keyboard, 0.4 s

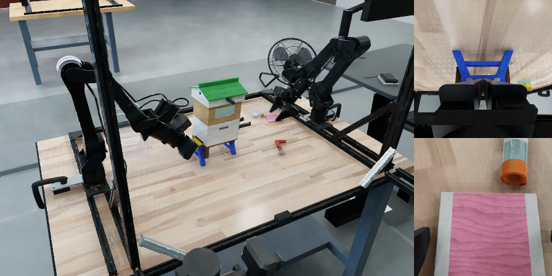R 302 715 1363, -61 79 -8, -14 -1 99, 79. L -56 667 1031, 65 64 41, -54 0 84, 0. Camera 731, 0 52 85, 100 0 0

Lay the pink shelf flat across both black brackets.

R> a2 f3 s1 x21
